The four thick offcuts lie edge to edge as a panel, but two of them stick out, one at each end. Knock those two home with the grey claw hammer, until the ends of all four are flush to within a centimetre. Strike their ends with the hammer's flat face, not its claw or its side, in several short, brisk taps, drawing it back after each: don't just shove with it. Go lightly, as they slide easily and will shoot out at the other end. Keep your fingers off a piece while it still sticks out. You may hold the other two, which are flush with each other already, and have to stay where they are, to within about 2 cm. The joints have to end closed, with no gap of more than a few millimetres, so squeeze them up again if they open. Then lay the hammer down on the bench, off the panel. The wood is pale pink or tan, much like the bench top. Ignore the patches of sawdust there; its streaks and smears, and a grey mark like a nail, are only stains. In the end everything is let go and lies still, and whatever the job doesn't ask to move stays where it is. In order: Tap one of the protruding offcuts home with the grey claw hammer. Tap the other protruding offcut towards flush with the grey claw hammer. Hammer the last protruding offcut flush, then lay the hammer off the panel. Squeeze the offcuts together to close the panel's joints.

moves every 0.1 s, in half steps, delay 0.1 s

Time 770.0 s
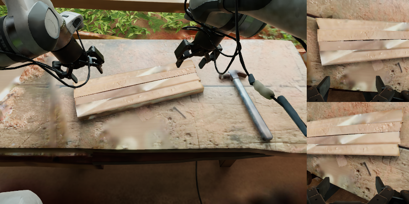C558 R529658383466594497591534522090e567546277 L445659373524597505594476522089e423540263

R499502506
R499502506 L496498498
R499502506 L496498498
R499502506 L496498498
R499502506
R499502506
R498502504
R498502504
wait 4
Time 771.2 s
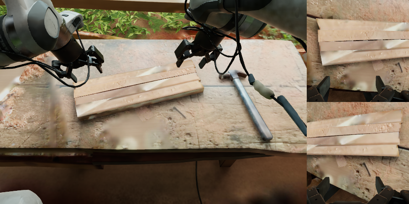C558 R529658383466594497591534522090e567546277 L445659373524597505594476522089e423540263

hold
hold
hold
hold
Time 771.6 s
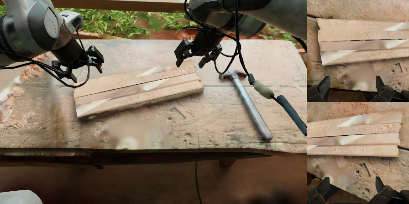C558 R529658383466594497591534522090e567546277 L445659373524597505594476522089e423540263

hold
hold
hold
hold
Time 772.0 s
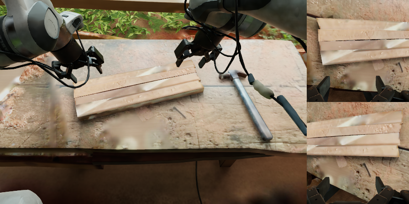C558 R529658383466594497591534522090e567546277 L445659373524597505595476522089e423540263

hold
hold
hold
hold
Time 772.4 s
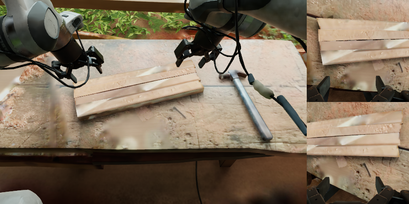C558 R529658383466594497591534522090e567546277 L445659373524597505594476522089e423540263

done
